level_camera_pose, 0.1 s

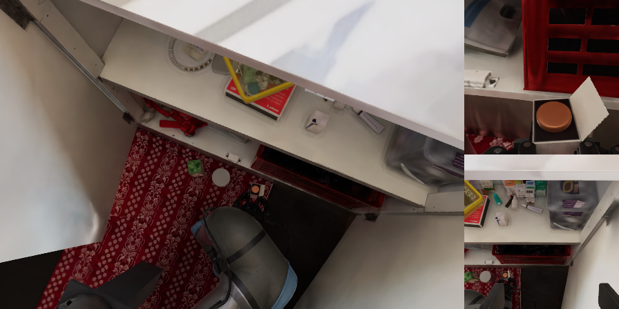R 268 293 -125, 20 85 49, 93 0 -38, 88. L 87 1113 62, 21 47 86, 97 0 -24, 29. Camera 1253, 0 98 18, 100 0 0
R567573219520585549593500462088 L522778265521547586597500476029

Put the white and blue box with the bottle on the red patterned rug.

L521781265521547586597500476000
